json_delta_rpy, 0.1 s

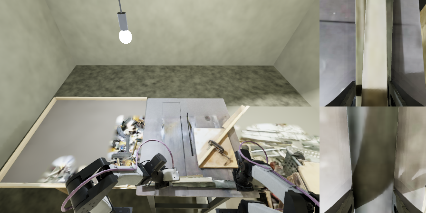R 145 -351 14, -1 -18 -98, -100 4 0, 39. L 157 15 24, 2 -64 -77, -100 -5 1, 33. Camera -84 65 869, 68 1 -73, 1 -100 -1

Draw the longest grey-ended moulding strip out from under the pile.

{"right": {"position": {"x": -4.7, "y": -12.8, "z": -0.4}, "rotation": {"roll": 0.0, "pitch": 0.1, "yaw": -0.2}, "grip": 0.00}, "left": {"grip": 0.27}}
